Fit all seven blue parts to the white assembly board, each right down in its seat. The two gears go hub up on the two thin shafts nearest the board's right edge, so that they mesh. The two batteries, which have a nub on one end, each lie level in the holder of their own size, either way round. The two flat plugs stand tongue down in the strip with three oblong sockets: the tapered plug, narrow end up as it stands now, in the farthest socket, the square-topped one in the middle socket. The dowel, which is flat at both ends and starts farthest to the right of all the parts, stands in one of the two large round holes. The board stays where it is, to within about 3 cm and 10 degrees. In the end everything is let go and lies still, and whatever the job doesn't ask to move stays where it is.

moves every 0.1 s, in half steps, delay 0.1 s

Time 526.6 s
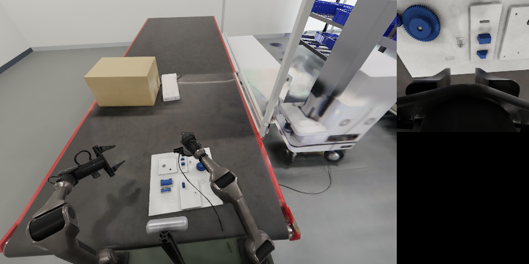C546 R491707408494595532400496494035 L401673385555534576551558437085

R555498523502514500500
R557500519502514500500
R565502515502514500500
R581504516502518500500
R559502515504514500500
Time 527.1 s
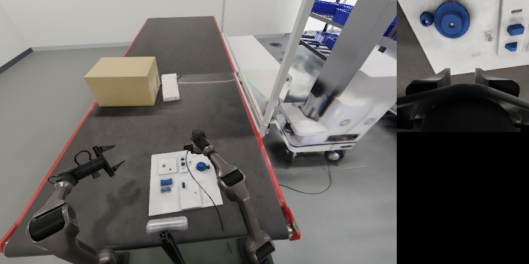C546 R505706411497595532400496504035 L401673385555534576551558437085

R561504511502514500500
R566506507502516500500
R580508506500518500500
R560506507502514500500
R562508503502514500500
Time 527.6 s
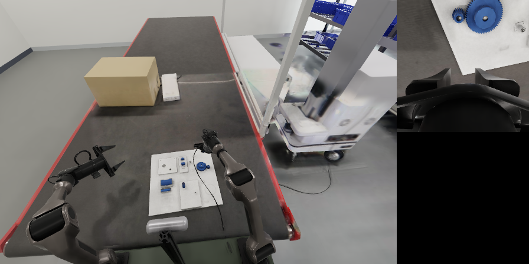C546 R520706411500595532401495516035 L401673385555534576551558437085

R566510499502514500500
R580512496500518500500
R560512501500514498500
R558514497500514498500
R556516493500514498500
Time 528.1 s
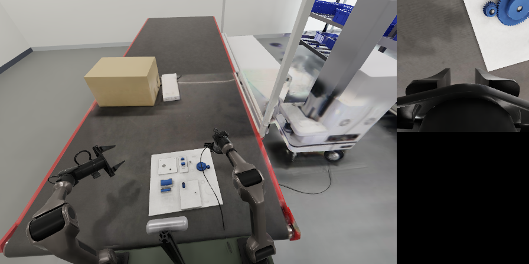C546 R533706410503595531403495525035 L401673385555534576551558437085

R561516489500514500500
R556516493500512500500
R540514496500508500500
R530516498498508498500
R524516497498506498500
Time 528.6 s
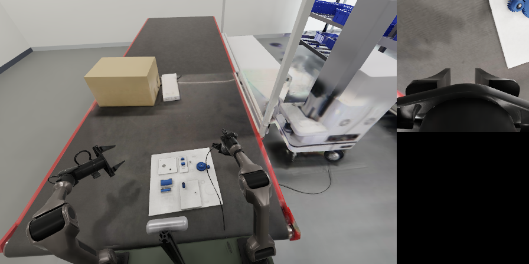C546 R543706407505595531405495532035 L401673385555534576551558437085

R522518495498506500500
R522518495
R520516499500506500500
R518516499
R516518499498504500500
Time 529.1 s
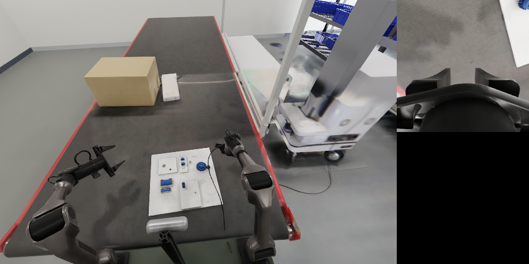C546 R547707406506595531407495535035 L401673385555534576551558437085

R514518499
R510518501
R504518502
R500518502
R500516502
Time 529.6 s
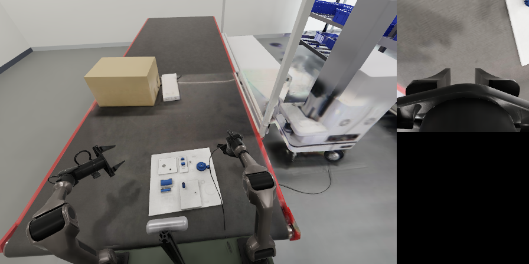C546 R549707405507595530407495537035 L401673385555534576551558437085

R500516502
R500516504
R500516502
R500516502
R500514500
R500510500
R500504500
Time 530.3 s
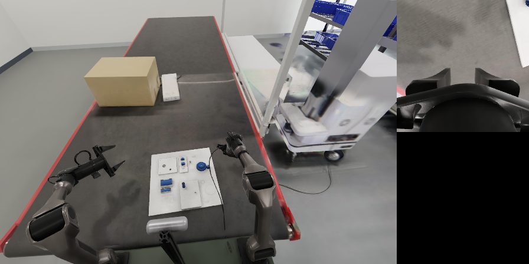C546 R549708405507595530407495537035 L401673385555534576551558437085

hold
hold
hold
hold
hold
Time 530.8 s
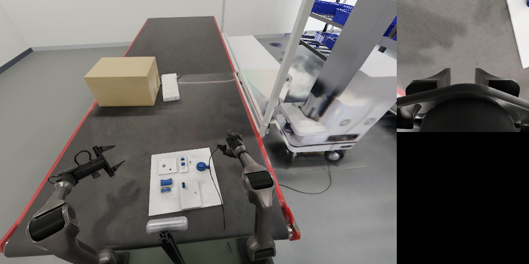C546 R549709405507595530407495537035 L401673385555534576551558437085

hold
hold
hold
hold
hold
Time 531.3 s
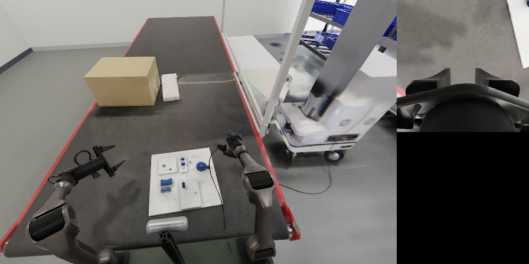C546 R549709405507595530407495537035 L401673385555534576551558437085

hold
hold
hold
hold
hold
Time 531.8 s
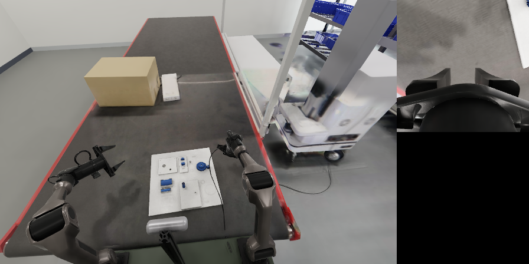C546 R549709405507595530407495537035 L401673385555534576551558437085

done
